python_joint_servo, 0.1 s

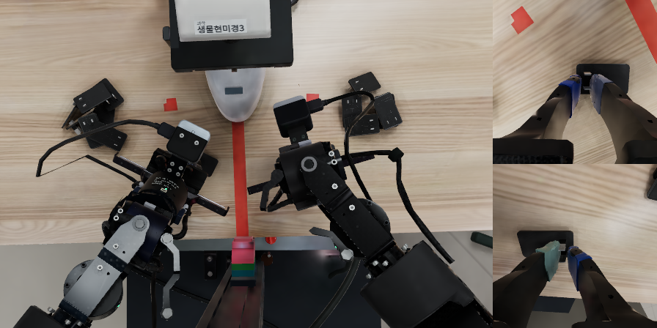R joints 4 16 -39 84 13 -24 -70, 176 -100 23, 3 -10 -99, 26 -96 10, 8. L joints 9 -19 35 89 -5 11 36, 204 79 21, 48 -16 -86, -47 -88 -10, 9. Camera 154 -29 714, 6 3 -100, -2 -100 -3
right.servo_j([0.067, 0.271, -0.676, 1.472, 0.229, -0.417, -1.223])
right.gripper.move(0.008)
left.servo_j([0.152, -0.338, 0.613, 1.552, -0.088, 0.200, 0.625])
left.gripper.move(0.009)

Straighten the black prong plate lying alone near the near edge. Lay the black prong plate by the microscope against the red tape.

right.servo_j([0.054, 0.286, -0.671, 1.522, 0.226, -0.416, -1.249])
right.gripper.move(0.002)
left.servo_j([0.158, -0.350, 0.614, 1.592, -0.086, 0.198, 0.658])
left.gripper.move(0.001)
